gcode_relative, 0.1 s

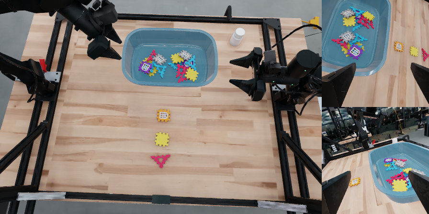R 30 -221 165, 13 98 -12, 96 -15 -23, 80. L 72 153 208, -19 -63 -75, -93 -14 34, 80. Camera -308 5 778, 32 1 -95, 4 -100 1

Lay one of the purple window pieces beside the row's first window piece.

T2 G91 G1 X3.2 Y-3.6 Z-2.8 A2.0 B1.2 C-0.4 S79.8
